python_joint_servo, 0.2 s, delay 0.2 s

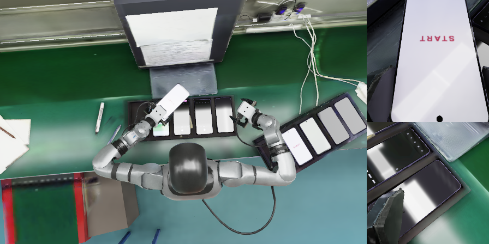R joints 16 -80 -19 -21 49 21 41, 257 -218 140, 53 54 -66, 79 -60 15, 79. L joints -41 84 -54 -34 -65 18 10, 288 89 104, 63 -57 -52, -73 -67 -16, 76. Camera 40 26 1257, 15 -1 -99, -7 -100 0
right.servo_j([0.282, -1.388, -0.323, -0.361, 0.856, 0.373, 0.719])
right.gripper.move(0.079)
left.servo_j([-0.721, 1.466, -0.934, -0.593, -1.131, 0.308, 0.167])
left.gripper.move(0.076)

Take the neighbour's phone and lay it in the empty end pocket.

right.servo_j([0.440, -1.195, -0.524, -0.436, 1.001, 0.496, 0.504])
right.gripper.move(0.080)
left.servo_j([-0.226, 1.679, -0.849, -0.740, -1.215, -0.097, 0.564])
left.gripper.move(0.062)
